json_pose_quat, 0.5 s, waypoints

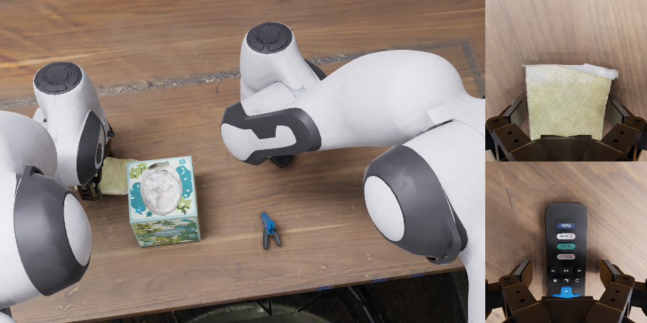R 594 -64 19, 0 0 -100, -63 78 0, 70. L 570 251 16, -1 0 -100, 96 -27 -1, 85. Camera 11 68 1133, 44 -7 -90, -15 -99 0
{"right": {"position": [0.594, -0.064, 0.019], "rotation": [0.001, 0.334, -0.943, 0.001], "gripper": 0.070}, "left": {"position": [0.570, 0.251, 0.016], "rotation": [0.002, -0.798, -0.602, 0.004], "gripper": 0.085}}

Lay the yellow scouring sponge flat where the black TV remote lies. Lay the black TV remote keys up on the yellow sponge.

{"right": {"position": [0.594, -0.064, 0.018], "rotation": [-0.001, 0.333, -0.943, 0.001], "gripper": 0.030}, "left": {"position": [0.571, 0.252, 0.015], "rotation": [0.001, -0.798, -0.603, 0.002], "gripper": 0.045}}
